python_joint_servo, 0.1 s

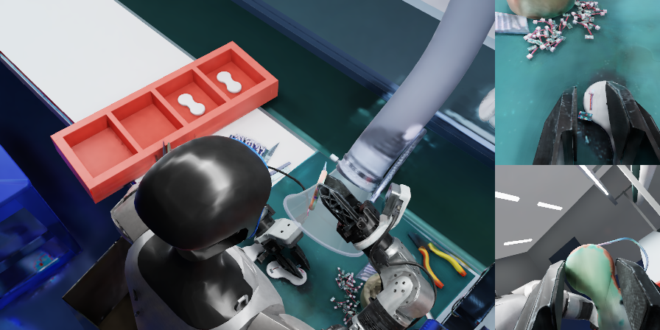R joints -35 -8 -18 -8 66 75 58, 238 -5 324, -6 87 48, 71 38 -59, 37. L joints -29 39 -52 20 -23 -11 -45, 232 2 17, 6 -88 -46, -100 -7 0, 19. Camera -162 -245 989, 41 42 -81, 72 -70 0
right.servo_j([-0.607, -0.138, -0.313, -0.142, 1.144, 1.315, 1.008])
right.gripper.move(0.037)
left.servo_j([-0.506, 0.685, -0.911, 0.358, -0.395, -0.199, -0.793])
left.gripper.move(0.019)

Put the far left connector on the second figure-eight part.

right.gripper.move(0.024)
left.servo_j([-0.502, 0.688, -0.914, 0.357, -0.395, -0.196, -0.790])
left.gripper.move(0.020)
